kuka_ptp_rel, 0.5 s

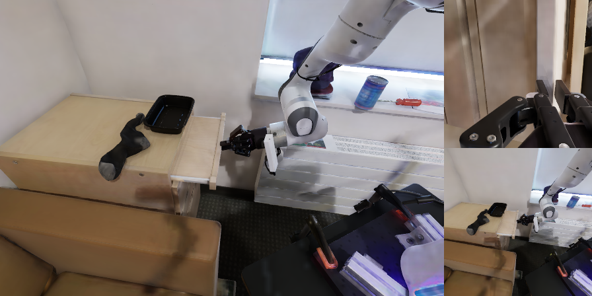R joints -17 61 11 -107 101 121 -78, 595 143 -39, 43 84 -33, 20 27 94, 18. Camera 67 422 480, 67 -34 -66, -42 -91 5

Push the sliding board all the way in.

PTP_REL {A1 0.47, A2 9.03, A3 3.87, A4 8.98, A5 3.05, A6 -5.35, A7 -4.65}
GRIP(18.3)
